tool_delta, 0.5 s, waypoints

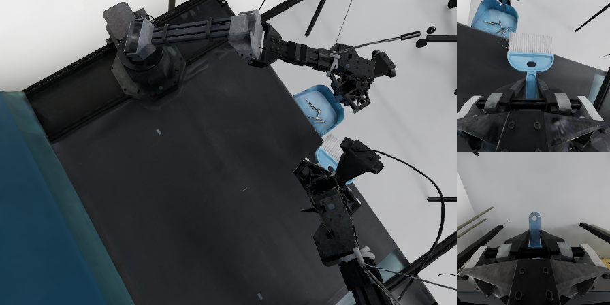R 369 842 340, 10 99 7, 52 1 -85, 22. L 240 677 50, 30 92 24, 74 -7 -67, 24. Camera 792, 0 98 18, 100 0 0

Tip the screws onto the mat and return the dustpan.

R494509493500500503478 L494501505499499500476
